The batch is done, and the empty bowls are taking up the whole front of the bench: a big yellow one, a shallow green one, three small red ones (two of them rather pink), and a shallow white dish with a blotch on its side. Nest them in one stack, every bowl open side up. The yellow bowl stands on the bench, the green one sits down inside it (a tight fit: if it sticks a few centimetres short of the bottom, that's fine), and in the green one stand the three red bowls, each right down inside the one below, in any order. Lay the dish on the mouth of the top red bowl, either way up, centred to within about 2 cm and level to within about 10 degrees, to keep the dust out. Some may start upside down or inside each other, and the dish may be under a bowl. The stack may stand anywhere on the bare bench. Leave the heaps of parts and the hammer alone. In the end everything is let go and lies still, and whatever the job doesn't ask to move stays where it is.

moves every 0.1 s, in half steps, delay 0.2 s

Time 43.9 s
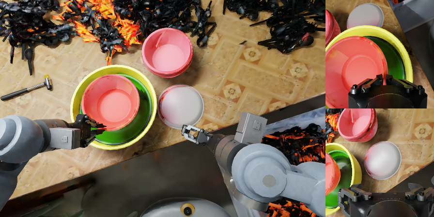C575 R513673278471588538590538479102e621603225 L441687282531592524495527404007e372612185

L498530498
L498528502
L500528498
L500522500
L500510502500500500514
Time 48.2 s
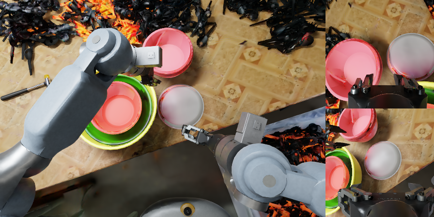C575 R513673278471588538590538479102e621603225 L484684327527594522500523403047e412618236

L507508511
L505508512
L503506510
L499502506
L498500504
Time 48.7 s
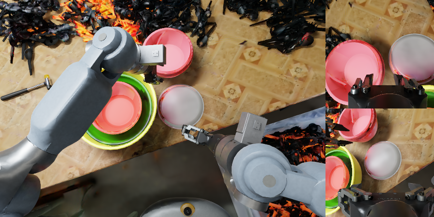C575 R513673278471588538590538479102e621603225 L486686329527594522500523403047e414618238

L498500504
L498500504
L498500504
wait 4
L505522507500498502500
L513546513
L515558509
L507556509
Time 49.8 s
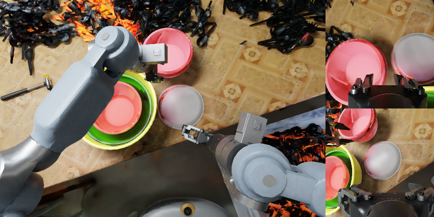C575 R513673278471588538590538479102e621603225 L488690331526594523500524403047e417619239

L503542508
L504532504
L500516502500498502460
L500506498500498502460
L500502498500500500463
